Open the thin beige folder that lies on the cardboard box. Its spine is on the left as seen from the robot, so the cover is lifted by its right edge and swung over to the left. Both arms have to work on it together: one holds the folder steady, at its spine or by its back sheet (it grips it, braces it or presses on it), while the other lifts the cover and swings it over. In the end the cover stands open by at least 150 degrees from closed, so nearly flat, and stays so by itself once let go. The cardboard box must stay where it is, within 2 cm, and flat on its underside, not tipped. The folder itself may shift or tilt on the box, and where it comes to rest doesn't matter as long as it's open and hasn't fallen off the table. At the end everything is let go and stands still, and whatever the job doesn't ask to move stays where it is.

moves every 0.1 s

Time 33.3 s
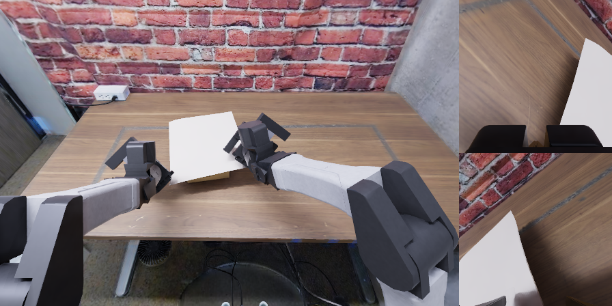C546 R502631379492547588579557477075 L446640362482561577571453553000

R496504497 L513489498504503496500
R496504498 L513489498504503496500
R496504498 L513489498504503496500
R496504498 L513489498504503496500
R497504498 L512490499504503496500
R496504498 L512491501504503496500
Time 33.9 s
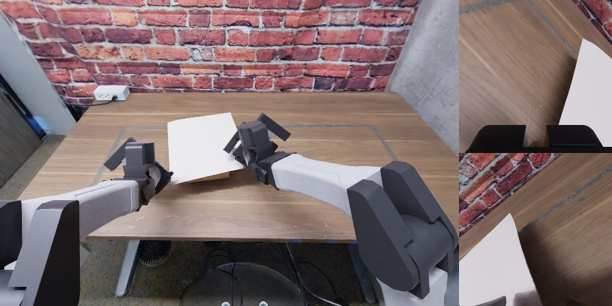C546 R502631379492547588579557477075 L447638361482561578570452553000

R496504498 L511493502503503497500
R496503498 L511495502503503497500
R496503498 L511495502502503497500
R495503498 L511495502502503497500
R495503498 L511495502502503497500
R495503498 L511495502502503497500
R495503497 L511495502502503497500
R495503497 L511495502502503497500
R495503498 L511495502502503497500
R495503498 L510496502502503498500
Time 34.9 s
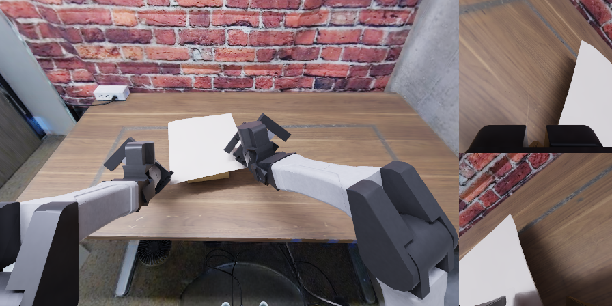C546 R503631379493547588579557476075 L447638361483560578569451553000

R494502498 L509496502502503498500
R494502497 L509497502502503498500
R493503497 L508497502502503498500
R493503497 L508497501501503498500
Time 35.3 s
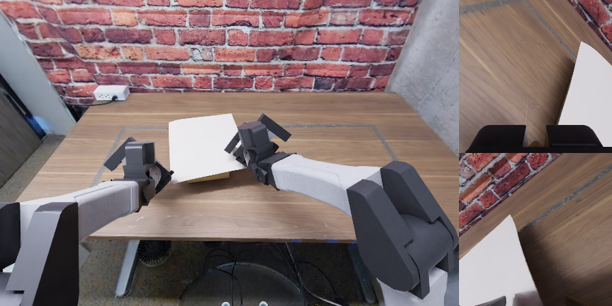C546 R503632379494547588579556476075 L447637361483559579569451552000

R493502498 L508498501501503498500
R492502498 L508498501501503498500
R492502498 L508499501501503498500
R493501498 L508499501501503498500
R492501498 L508499501501503498500
R493502498 L508499501501503498500
R494505498 L506502500501503498500
R496508498 L505505500501503498500
R500509499500497501500 L500506499500503498500
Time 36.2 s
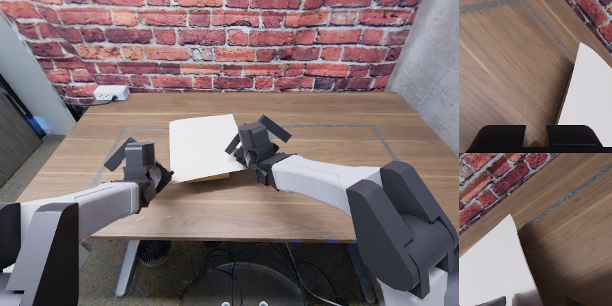C546 R504633379494547588579556475075 L448637361484558580570450551000

R504508501500497502500 L495507498
R514504504500497502500 L482507496
R522501506501497502500 L469508493
R525498508501497501500 L461508493498498502500
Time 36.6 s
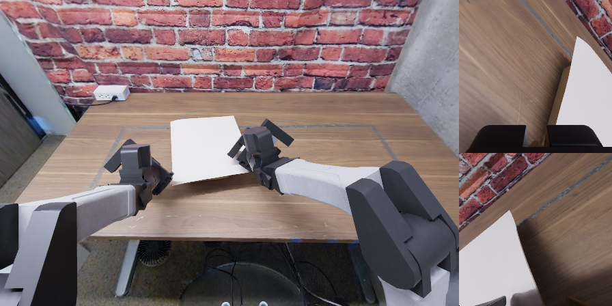C546 R505636378490548587578558477075 L449638360494558581569444545000

R530496511 L456507494498496505500
R530495514 L457506498498494507500
R529497514501503496500 L460506501498493509500
R523500518500503495500 L463508508497492509500
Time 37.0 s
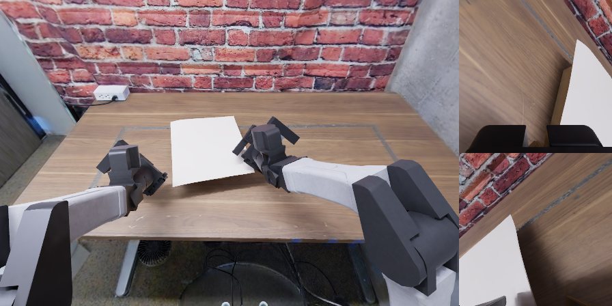C546 R507634379487547587577561479075 L446637360497557582569442543000

R518500523500502495500 L462508517497491509500
R513501535501502495500 L462508531497491509500
R512509543499503494500 L462512540495491509500
R515524537495504492500 L462517534494490509500
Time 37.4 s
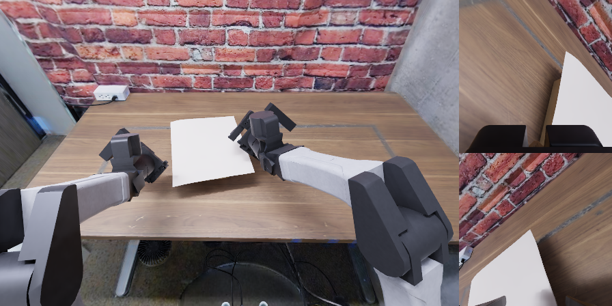C546 R503625389484538591574566486075 L445634372498553585569440539000

R517535530492504491500 L462522527492490509500
R519537524491504491500 L462525520491490508500
R519534523492504491500 L462526518490490508500
R520530521493504491500 L463525515490490508500
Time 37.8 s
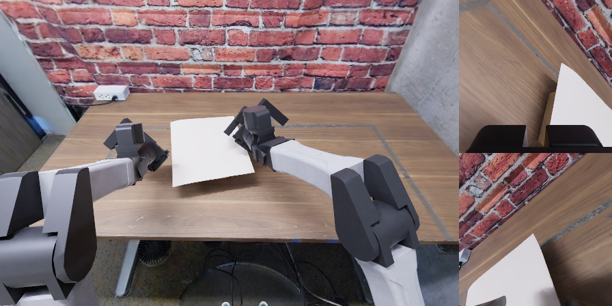C546 R500627396484539591574565485075 L445634381498553585569440539000

R522529517493504491500 L463524509491490508500
R521529514493504491500 L464525506491490508500
R521530513493504491500 L465526504491490508500
R520531512493504491500 L466526505491490508500
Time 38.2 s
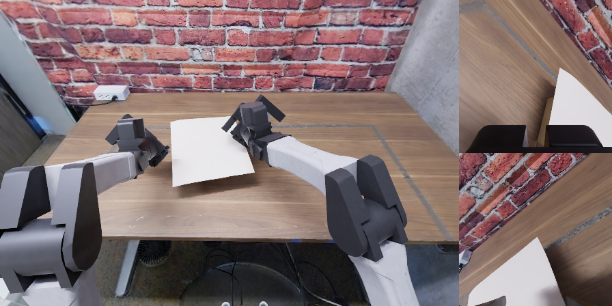C546 R499627399484539591574565485075 L444634384498553585569440539000

R519532511493504491500 L467525504491490508500
R518532510493504491500 L469525504491490509500
R517531509493504492500 L470525503491489509500
R518531508493504492500 L469525501491489509500
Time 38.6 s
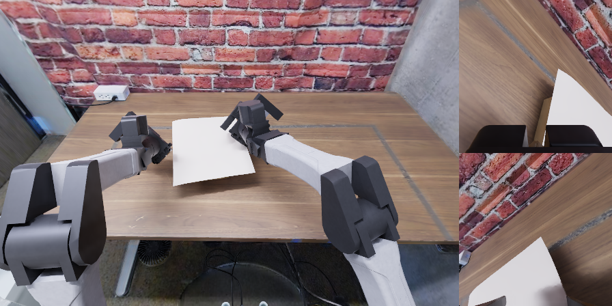C546 R498627401484540590575565485075 L447634387499553585570440538000

R519530506493504492500 L466526499491489508500
R520530505494504492500 L463526498491488508500
R521530505494504492500 L461526497492488508500
R522530505494504492500 L461526497492488508500
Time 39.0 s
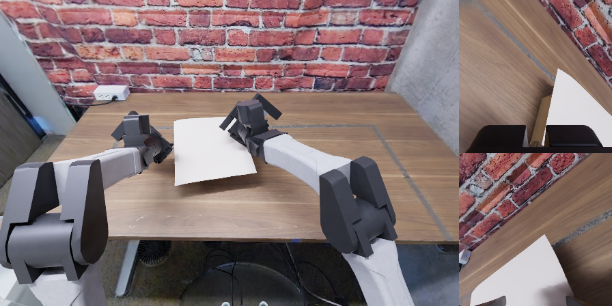C546 R497627401484540590575565485075 L448634387500554584570440538000

R522530505494504492500 L461526497492488508500
R522530505494504492500 L461526497492488508500
R522530505494504492500 L461526497492488508500
R522530505494504492500 L460526497492488509500
R519528504494504492500 L465524497492489508500
R518524503495504493500 L469521496493490508500
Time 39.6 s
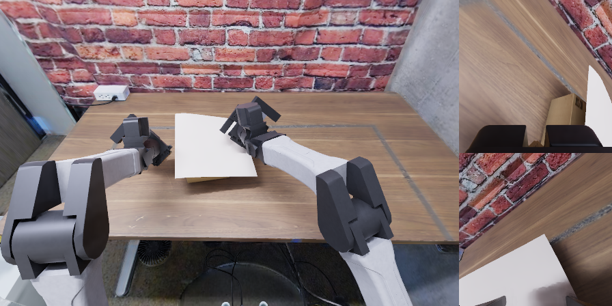C546 R498633401486544589577561482075 L444638387496557582570443543000

R516514503497503496500 L475512497495492507500
R512502503499503498500 L478505500498493507500
R509496504 L478504500498493506500
R507496503 L479503501498493506500
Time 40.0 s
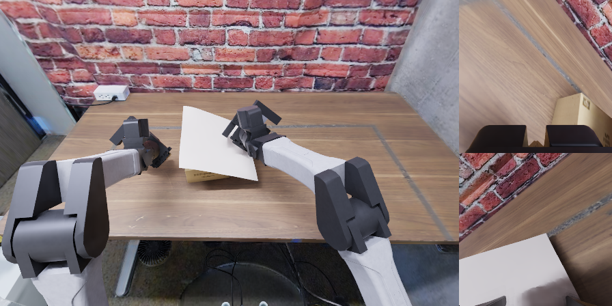C546 R500636401488546588579558480075 L444639386495558581570444545000

R507495504 L479503501498493506500
R506495504 L479503501499493506500
R506495504 L479504500499493506500
R506495504 L479504500498494506500
R506495504 L479504500499494506500
R506495504 L479504500499494506500
R506495504 L480504500498494506500
R506495504 L480504500498494506500
R505495503 L480504500499494506500
R505495503 L480504500499494506500
R505496503 L480504500499494506500
R505496503 L480504500499494506500
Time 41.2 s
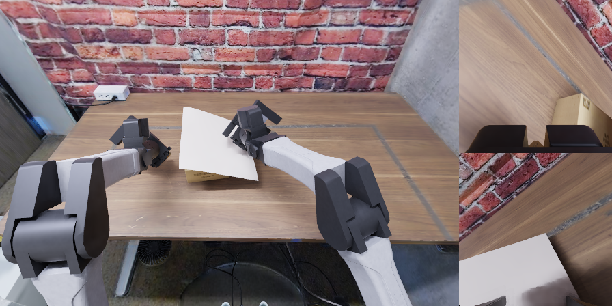C546 R500636401489546588579558479075 L444639386495558581570444545000

R505495503 L480504500499494506500
R505496503 L481504500499494506500
R505495503 L485503500499495504500
R505495503 L491503500499497503500
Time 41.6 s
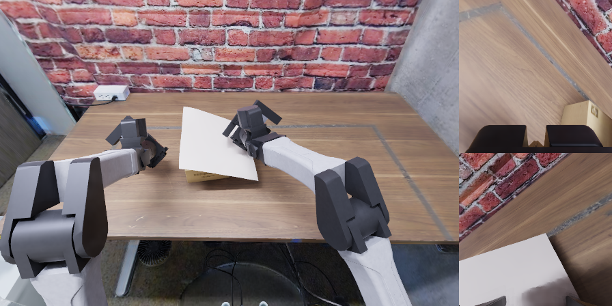C546 R500636401489546588579558479075 L440639386489558580570447548000

R505495503 L496503500
R505496503 L497503500
R505496503 L498503500
R505496503 L498503500
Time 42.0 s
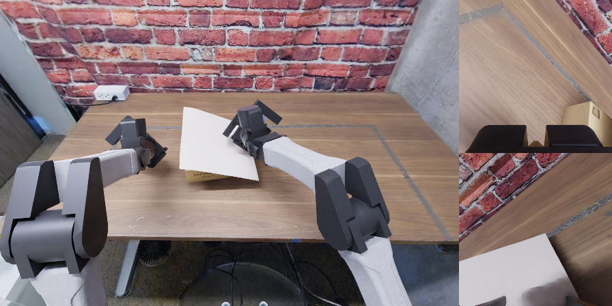C546 R501636401489546588579558479075 L439639386489558580570448548000

R504496503 L498503500
R503496502 L498502500
R502496502 L499502500
R502496501
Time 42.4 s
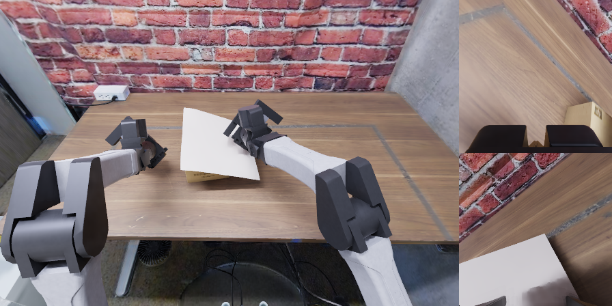C546 R501636402489546588579558479075 L439640386488559580570448549000

R501496501
R501496501
R501491501 L501500501
R501485500 L502500502
R501481500 L503500504500501500500
R501478500 L503499504
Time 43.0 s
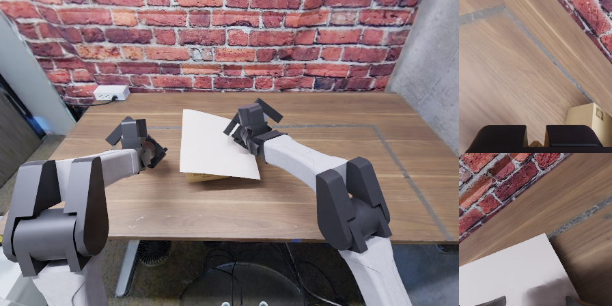C546 R501635402490547588579558478075 L439640386487559580570448549000

R500477500 L504498504500502500500
R501476500 L505498504
R505477500 L506499504499503499500
R509478500501501500500 L508500504499503499500
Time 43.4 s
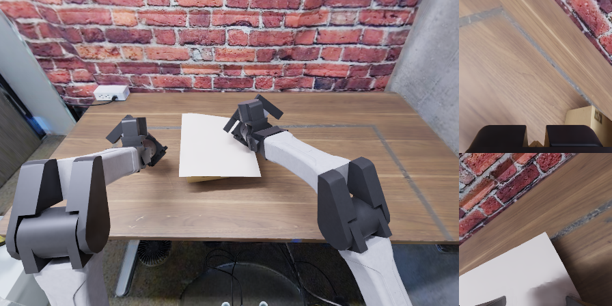C546 R502632402490547588579557478075 L438640388487558580571449548000

R517479501 L509500503499503499500
R524477503502503501500 L510501502499503499500
R529477503503504501500 L511501502499504499500
R530478501503504502500 L511500502500504499500
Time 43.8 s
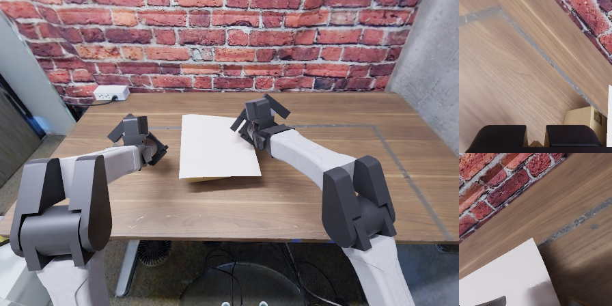C546 R508633404494549587579556474075 L439640389488559580571449548000

R521478498504502502500 L509500502500504499500
R513479499505501502500 L510499502500504499500
R507480500506500503500 L510499502500504499500
R502482500507499503500 L510498502500504499500
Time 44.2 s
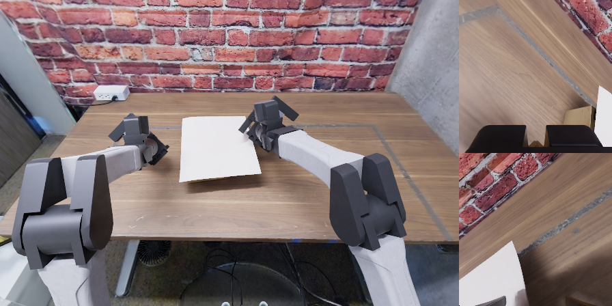C546 R515636403497551586578555470075 L439640389488559580572449548000

R501483501507499503500 L510499502500503499500
R500482502507499503500 L510499501500503498500
R499480503507498503500 L510499501499503498500
R498478503507498503500 L509500501499503498500
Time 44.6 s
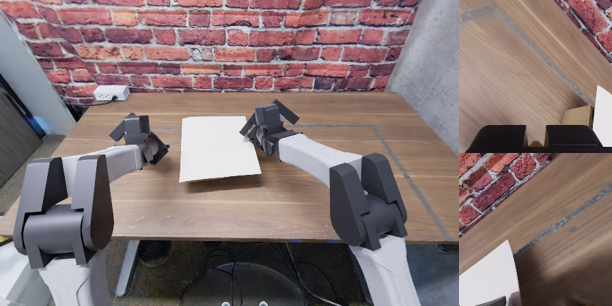C546 R516637403497550587578555470075 L440640390489559580572449547000

R499482502506498503500 L509499501499503498500
R499485501505499502500 L509500500500503498500
R499488500505499502500 L509500499500503498500
R499487500504499502500 L509500500500503498500
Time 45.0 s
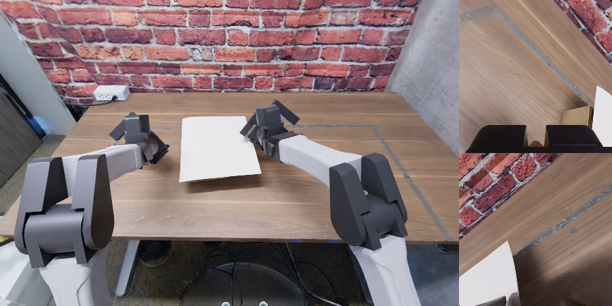C546 R516638403497549587578556471075 L440640390489559580572449547000

R498487500504498502500 L508500499500503498500
R498485500504498502500 L508500499500503499500
R498485500504498502500 L508500500500503499500
R498485500504499502500 L508500500
R498485500504499502500 L508500499
R498485500504499502500 L508500500
R498485500504498502500 L508500500
R498485500504498502500 L508500500
R498486500504498502500 L508500500
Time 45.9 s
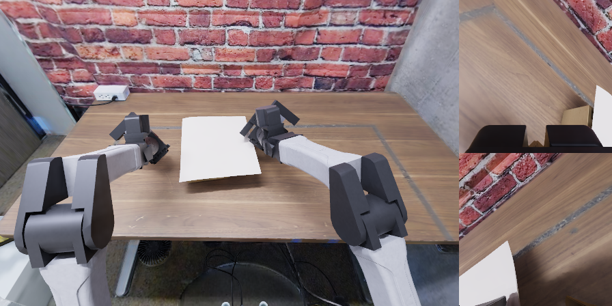C546 R516638404497548587578556471075 L440640390489559580572449547000

R498486499504499502500 L508500500
R498486499503499502500 L507500500
R498486499503499502500 L505500500
R498485500503498502500 L503500500
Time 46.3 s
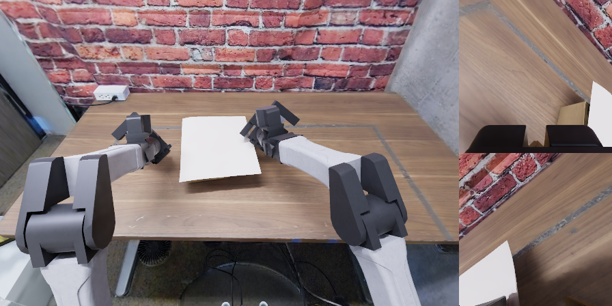C546 R516638404497548588578556472075 L442640390492559581573449545000

R498485500503498502500
R498485500503498502500
R498485500503499502500
R494485498502500502500 L505500500
R489485496500502502500 L511499500499501500500
R484486494499502502500 L515499500
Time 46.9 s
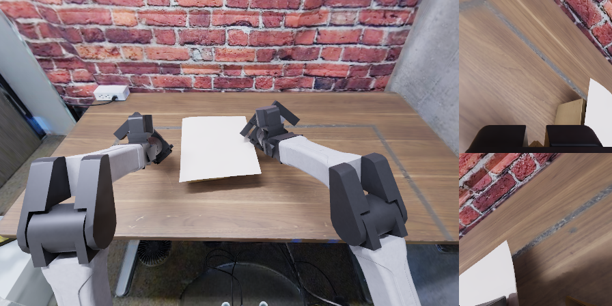C546 R516638403498549587578555471075 L444640390493559581574448544000

R482485494498503502500 L515498500499501500500
R478487493499502502500 L510499500
R477492491 L505499500
R478499491500502501500 L501499500
